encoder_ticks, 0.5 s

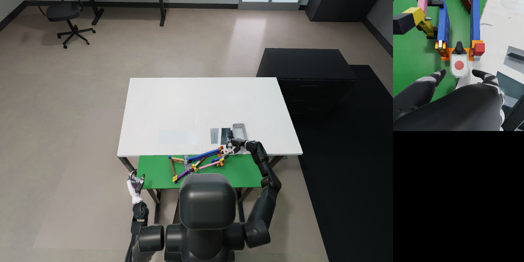R joints -53 -37 35 34 -13 -7 44, 539 -214 69, -18 48 -86, 95 31 -2, 42, tips 2 85 168, 2 144 186, -10 96 122, -27 101 119, -48 106 117. L joints 13 25 3 -25 -37 -5 28, 360 342 168, 77 -49 41, 55 83 -3, 52, tips -5 92 166, -4 159 173, 7 110 114, 24 113 115, 42 111 114. Camera -88 40 1249, 56 -3 -83, -4 -100 1
1443,1623,2442,2437,1900,1967,2550,42,2,85,168,2,144,186,-10,96,122,-27,101,119,-48,106,117,2199,2335,2078,1763,1628,1995,2366,52,-5,92,166,-4,159,173,7,110,114,24,113,115,42,111,114

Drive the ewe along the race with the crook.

1446,1618,2450,2383,1862,2032,2540,34,2,85,168,2,141,186,-10,96,122,-27,101,119,-48,106,117,2199,2335,2078,1763,1628,1995,2366,57,-5,92,166,-4,158,173,7,110,114,24,113,115,42,111,114
